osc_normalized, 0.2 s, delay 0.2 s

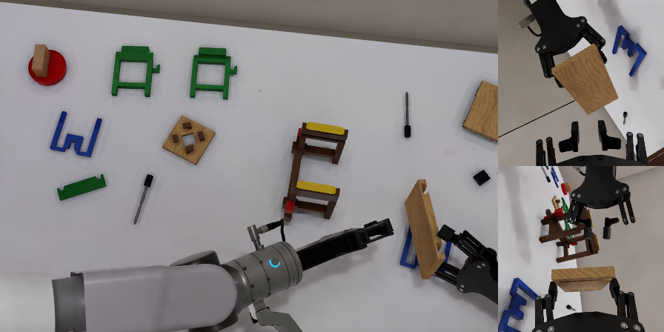R 431 -186 94, 46 89 -7, 25 -5 97, 66. L 436 -99 125, 53 -79 -30, 7 40 -92, 23. Camera 188 36 993, 33 5 -94, 16 -99 0

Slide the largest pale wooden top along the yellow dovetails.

[0.000, 0.000, 0.000, 0.000, 0.000, 0.000, 0.30, -0.020, -0.079, -0.064, -0.159, 0.120, 0.219, 0.38]
